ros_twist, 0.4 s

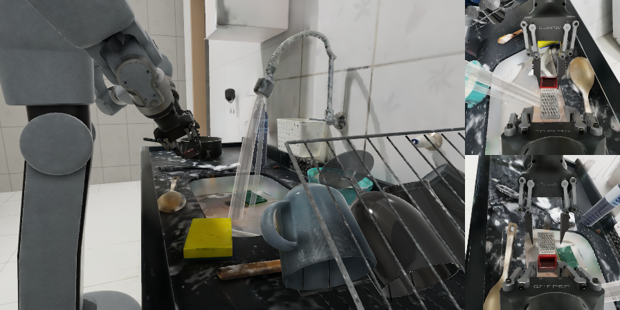R 292 -179 107, 50 52 -69, 87 -27 42, 31. L 308 -134 108, 17 -65 -74, -87 25 -43, 53. Camera 105 -843 245, 41 89 -20, 91 -42 0

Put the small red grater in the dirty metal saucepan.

right_twist: {linear: {x: 0.000, y: 0.000, z: 0.000}, angular: {x: 0.00, y: 0.00, z: 0.00}}
right_gripper: {position: 0.000}
left_twist: {linear: {x: 0.001, y: -0.012, z: -0.012}, angular: {x: 0.00, y: 0.01, z: 0.00}}
left_gripper: {position: 0.054}
